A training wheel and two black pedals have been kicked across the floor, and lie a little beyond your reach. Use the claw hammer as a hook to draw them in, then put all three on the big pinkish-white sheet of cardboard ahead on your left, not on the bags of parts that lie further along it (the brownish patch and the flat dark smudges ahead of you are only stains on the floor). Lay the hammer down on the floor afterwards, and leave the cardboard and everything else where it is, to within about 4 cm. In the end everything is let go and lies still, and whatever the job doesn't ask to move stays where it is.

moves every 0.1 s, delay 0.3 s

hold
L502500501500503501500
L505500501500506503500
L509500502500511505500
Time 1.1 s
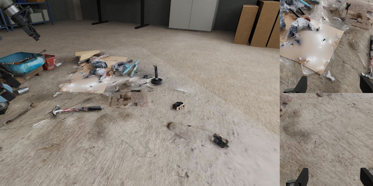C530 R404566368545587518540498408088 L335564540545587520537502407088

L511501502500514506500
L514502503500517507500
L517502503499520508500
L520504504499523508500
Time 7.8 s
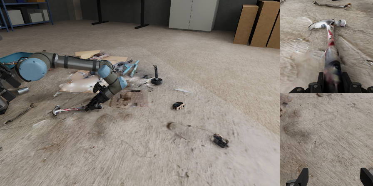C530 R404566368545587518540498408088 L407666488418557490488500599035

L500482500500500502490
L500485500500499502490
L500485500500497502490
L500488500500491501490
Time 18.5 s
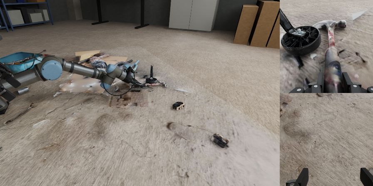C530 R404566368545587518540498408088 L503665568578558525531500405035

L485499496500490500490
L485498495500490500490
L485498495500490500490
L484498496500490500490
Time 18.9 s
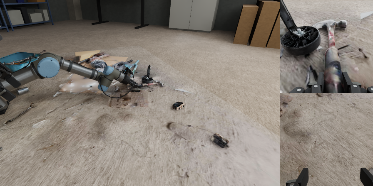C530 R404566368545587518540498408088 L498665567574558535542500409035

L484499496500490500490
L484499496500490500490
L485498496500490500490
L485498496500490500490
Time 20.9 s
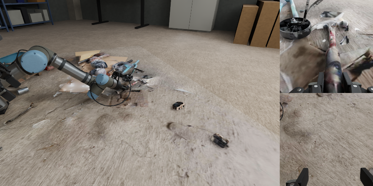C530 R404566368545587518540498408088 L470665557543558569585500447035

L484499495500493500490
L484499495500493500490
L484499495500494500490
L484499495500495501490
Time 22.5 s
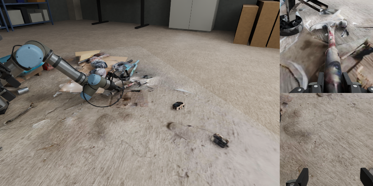C530 R404566368545587518540498408088 L463665554553558562576500435035

L510503500499508502490
L508504500499507502490
L508505499499507502490
L507503500500505501540
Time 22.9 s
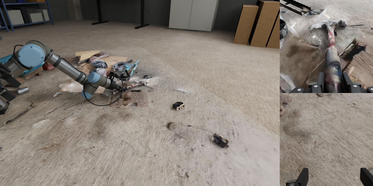C530 R404566368545587518540498408088 L468665553561559553566500425035

L503503501500502500540
L500503501500500500540
L499503501499500500540
L499501500499500501530
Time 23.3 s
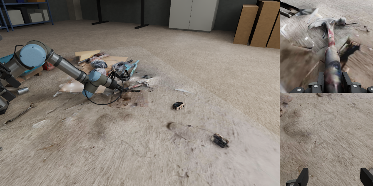C530 R404566368545587518540498408088 L471666553563560549562500421044

L499498501500500501517
L499490500
L500486500
L500483499
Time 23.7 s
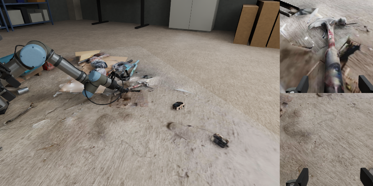C530 R404566368545587518540498408088 L470666553563560549562500421087

L500484500
L500486500
L500490500
L500495500
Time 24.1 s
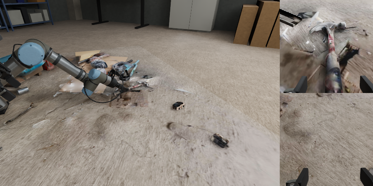C530 R404566368545587518540498408088 L470660553563560549562500421087

L500497500
hold
hold
hold
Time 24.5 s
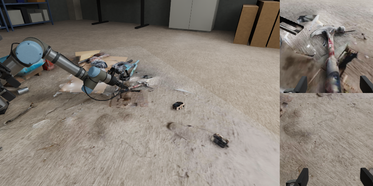C530 R404566368545587518540498408088 L471658553563560549562500421087

hold
L498496503498496500500
L497492507497493500500
L497488510496490500500
L497487510496491500500
L497487510495490500500
L497487510495490500500
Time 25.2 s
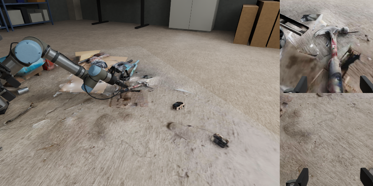C530 R404566368545587518540498408088 L470656555559562552567498426087

L498488512496490500500
L497488513496490500500
L497489513496490500500
L497489513496490500500
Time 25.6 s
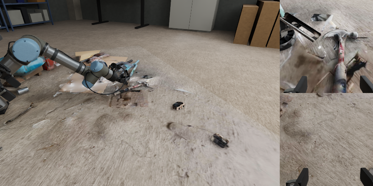C530 R404566368545587518540498408088 L468651559552565555576494435087

L498489513496490501500
L497489514496490500500
L497489514496490500500
L497491514496491500500
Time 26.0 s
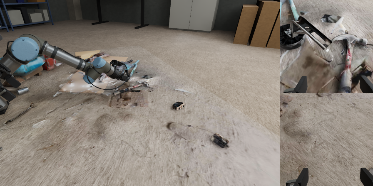C530 R404566368545587518540498408088 L467648563545569557583492445087

L498491514496491500500
L498492515496490500500
L498492515496490500500
L498493515496490500500
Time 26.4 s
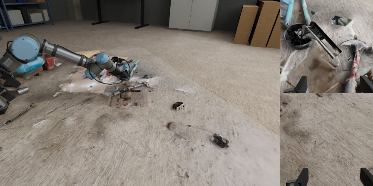C530 R404566368545587518540498408088 L466645568538572558589490456087

L498496515496491501500
L498496515496491501500
L498496515496491501500
L498497515496490500500
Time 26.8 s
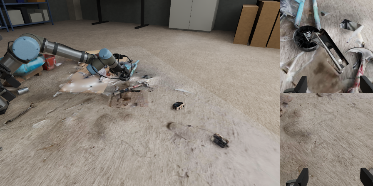C530 R404566368545587518540498408088 L466641573530575559594488467087

L498497516496490500500
L498498516496491500500
L498498516496491500500
L499499516496491500500
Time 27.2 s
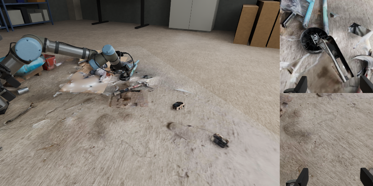C530 R404566368545587518540498408088 L465639578523578558597487479087

L499499515496491501500
L499499514497493501500
L499500510498495500500
L499501510498495500500
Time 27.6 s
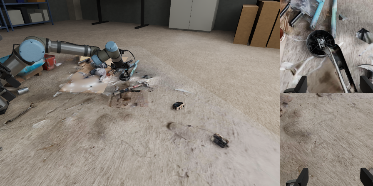C530 R404566368545587518540498408088 L465637584516581557599487491087

L499501510498495500500
L500501511497495501500
L500502507498496500500
L500502506498496500500
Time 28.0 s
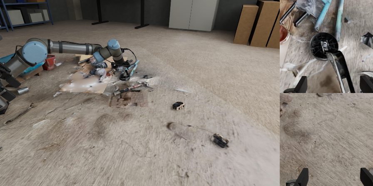C530 R404566368545587518540498408088 L464636587512582555599487498087

L499502506499497500500
L499501508499497501500
L499502507499497500500
L500502506499496500500
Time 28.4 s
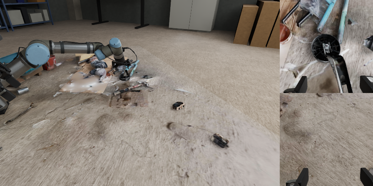C530 R404566368545587518540498408088 L464636590510584554599487503087

L500502506498497500500
L500502505
L499502505499498500500
L499503504
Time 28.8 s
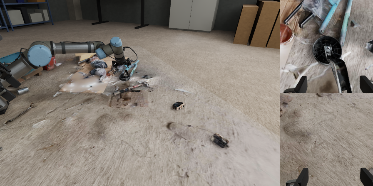C530 R404566368545587518540498408088 L464636592507584553599487507087

L500502505499497500500
L500503504
L500502504
L499503503499499501500
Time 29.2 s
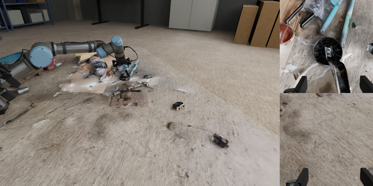C530 R404566368545587518540498408088 L464636593506585553599487509087

L500502504
L500502503499498500500
L500503503
L500503503
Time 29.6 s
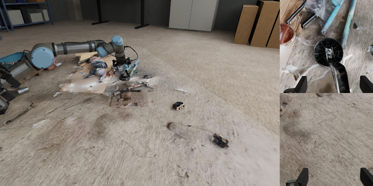C530 R404566368545587518540498408088 L464635594505585552599488511087

L500502503499498500500
L499502503
L500502504
L500503503500499501500
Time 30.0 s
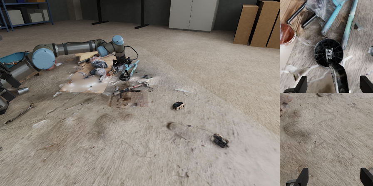C530 R404566368545587518540498408088 L464635595505586551598487512087

L500503502
L499503501
L500503500
hold
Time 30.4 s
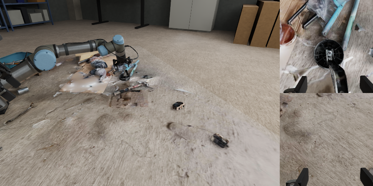C530 R404566368545587518540498408088 L464635596503586551598488514087

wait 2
L501506503
L501511506
L500514508500499500495
L500514509500499500495
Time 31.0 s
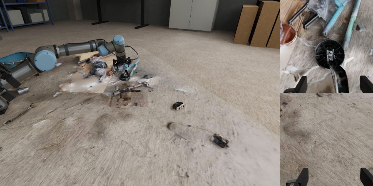C530 R404566368545587518540498408088 L464636596503586551598488514087

L500513509500499500493
L500514509
L500513509500500500493
L500512508500500500495
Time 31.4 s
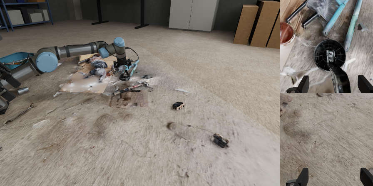C530 R404566368545587518540498408088 L464641599503586551598488515082

L500510506499500500484
L500507505499500500488
L500505503500500500477
L499504503500500500487
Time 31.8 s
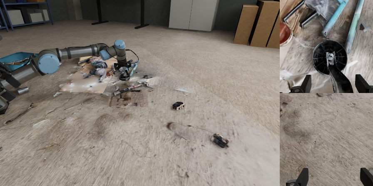C530 R404566368545587518540498408088 L464645601503586551598488515075

L499502502500500500476
L500498501500500500487
L499498501500500500460
L499500501500500500461
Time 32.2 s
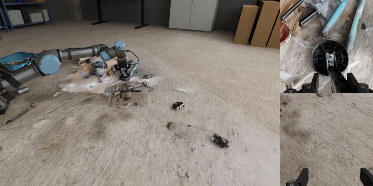C530 R404566368545587518540498408088 L464647602503586551598488515050

L499501500500500500463
L500498500500500500474
L500497500500500500473
L500497500500500500473
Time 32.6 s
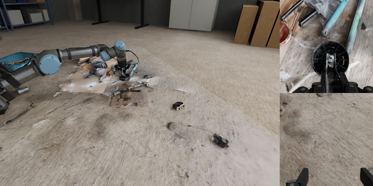C530 R404566368545587518540498408088 L464647602503586551598488515027

L498495498
L497491496
L496486495
L497484495
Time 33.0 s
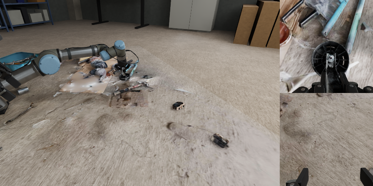C530 R404566368545587518540498408088 L464646602503586551598488515027

L497484494
L498484494
L498484495
L498484495
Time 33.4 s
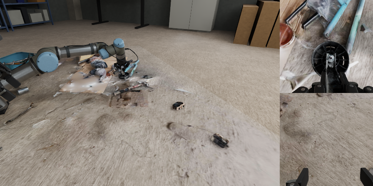C530 R404566368545587518540498408088 L463641601503586551598488515027

L497483495
L497484495
L497484495
L498484495
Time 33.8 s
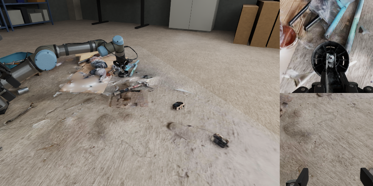C530 R404566368545587518540498408088 L462636599503586551598488515027

L498483495
L498484495
L498485496
L499488496
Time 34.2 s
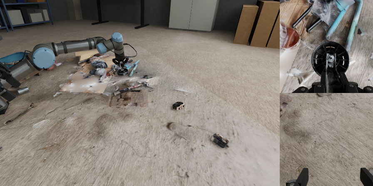C530 R404566368545587518540498408088 L461631598502586550598488515027

L500493498
L500497498
L500498499
hold
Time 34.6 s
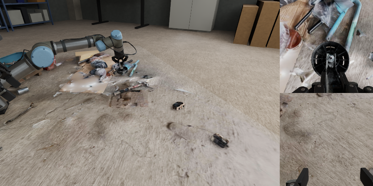C530 R404566368545587518540498408088 L460627597502586551598488515027

L501498500
L501498500
hold
L499502499
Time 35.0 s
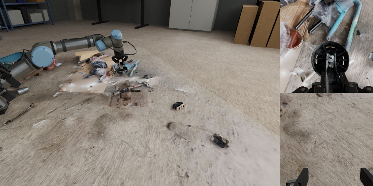C530 R404566368545587518540498408088 L460627597502586551598488515027

hold
hold
hold
hold
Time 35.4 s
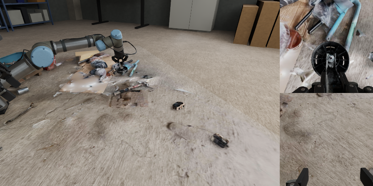C530 R404566368545587518540498408088 L460627597502586551598488515027

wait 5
L499500501
L496499504
L489498509500501501490
L482497514
L475496517499503501490
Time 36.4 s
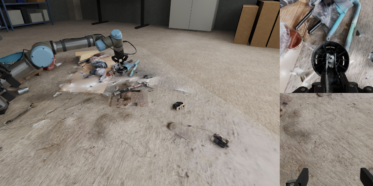C530 R404566368545587518540498408088 L460626597503586551598488515027

L469495519499503501490
L462495520499504502490
L456495520500503502490
L449496519499504502490
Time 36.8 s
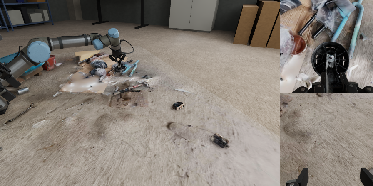C530 R404566368545587518540498408088 L452625602503586550599489512027

L443497516499504502490
L437499513499505503490
L433501508500505503490
L429502503500505502490
